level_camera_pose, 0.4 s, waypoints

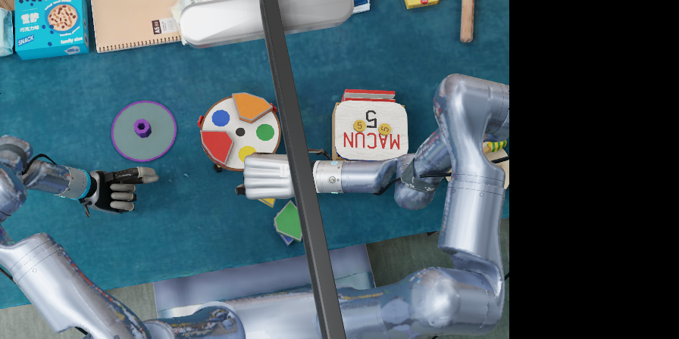R 16 1075 290, -8 99 8, -99 -7 -12, 55, tips -12 94 129, -22 137 148, -29 85 92, -45 83 82, -60 78 70. L -206 1105 318, 92 0 39, -1 100 2, 26, tips -3 94 114, 16 116 143, 19 66 66, 34 65 59, 50 71 53. Camera 1221, 0 96 29, 100 0 0
R504769323492599508401493488055t500500500i500500500m500500500r500500500l500500500 L449776329592500539499600502026t500500500i500500500m500500500r500500500l500500500

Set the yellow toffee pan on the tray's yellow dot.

R498762336487599507406486532041t500499501 L449776329592500539499600502031t500500499i500499500
